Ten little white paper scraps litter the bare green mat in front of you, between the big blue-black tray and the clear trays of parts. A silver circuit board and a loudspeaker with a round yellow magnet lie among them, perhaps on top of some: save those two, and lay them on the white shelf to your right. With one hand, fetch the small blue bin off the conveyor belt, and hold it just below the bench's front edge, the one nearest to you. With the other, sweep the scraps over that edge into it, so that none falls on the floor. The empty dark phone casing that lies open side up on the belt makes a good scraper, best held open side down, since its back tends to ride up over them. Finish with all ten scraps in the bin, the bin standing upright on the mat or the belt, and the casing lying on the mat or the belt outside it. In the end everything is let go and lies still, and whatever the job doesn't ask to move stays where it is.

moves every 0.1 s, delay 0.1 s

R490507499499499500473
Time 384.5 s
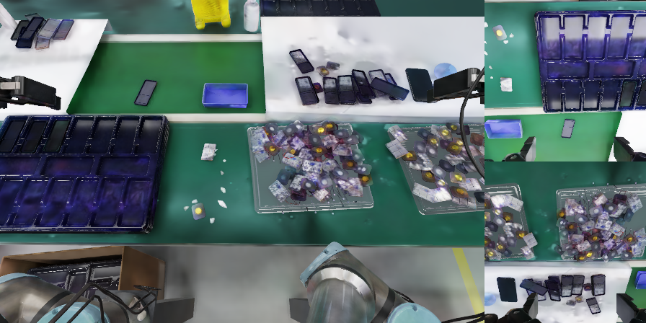C563 R593587324500588547400499502088 L410589323499590544400498502087

R480514498498499500473
R461527495495497499473
R445538493494496499490
R431548491492495498483
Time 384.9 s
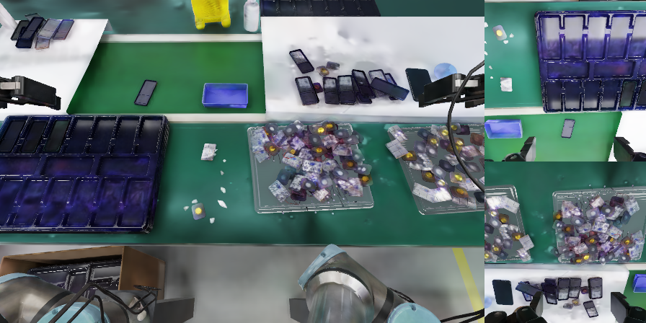C563 R587591323500590545400499500064 L410589323499590544400498502087

R421555490491494498500
R416558489490494498500
R413560488490494498500
R412562488490494498500
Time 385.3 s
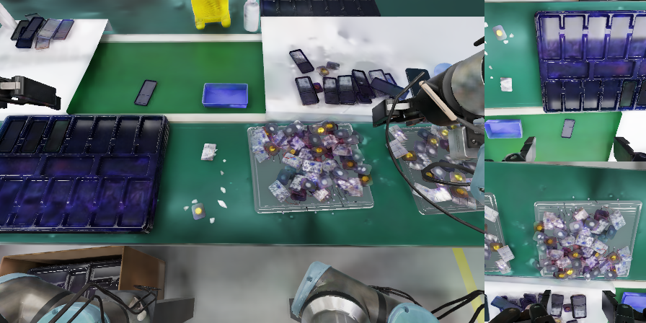C563 R568604321499593537400500495060 L410589323499590544400498502087

R411562488490494498500
R410563488490494498500
R410563488490493498500
R410563487490493498500
